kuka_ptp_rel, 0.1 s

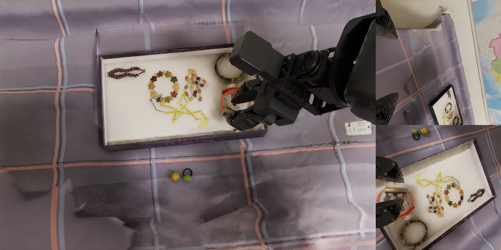R joints -79 -43 104 -96 -67 36 9, 473 -83 52, 21 44 -87, 90 -43 0, 29. L joints 33 7 60 -140 0 45 -76, 266 445 207, 75 -29 -59, -36 -93 0, 92. Camera 167 26 859, 33 -3 -94, -8 -100 0

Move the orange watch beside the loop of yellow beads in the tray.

R: PTP_REL {A1 0.41, A2 0.51, A3 0.34, A4 1.04, A5 0.78, A6 -0.77, A7 1.04}
R: GRIP(28.4)
